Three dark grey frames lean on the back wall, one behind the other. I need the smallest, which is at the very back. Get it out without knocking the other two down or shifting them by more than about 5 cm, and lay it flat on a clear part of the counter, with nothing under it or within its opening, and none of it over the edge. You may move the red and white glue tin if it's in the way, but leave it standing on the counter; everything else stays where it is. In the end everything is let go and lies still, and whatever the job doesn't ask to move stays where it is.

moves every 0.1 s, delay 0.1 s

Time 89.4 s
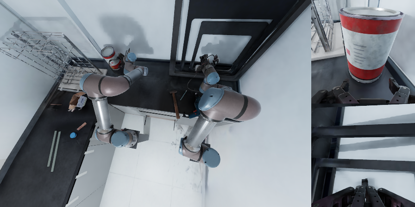C571 R585684420498531595502405531000 L379716446434564539545492589087

R499501500 L520485492507498496500
L520485492507498496500
L520485492507498496500
L521485492508498495500
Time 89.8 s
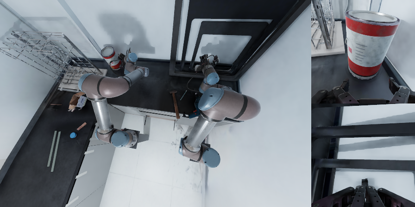C571 R585684420498530595503405530000 L384713444435564542543486589087

L521485492508497495500
L521485492508497495500
L521485492508498495500
L520485493507498496500
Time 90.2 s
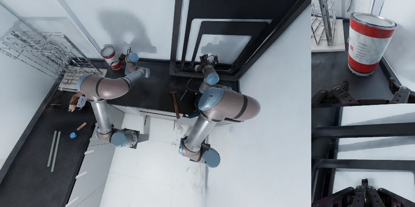C571 R585684420498530595504405530000 L389709442437564544540478589087

L520485493507498496500
L520485493507498496500
L520485493507498495500
L520484493507498495500
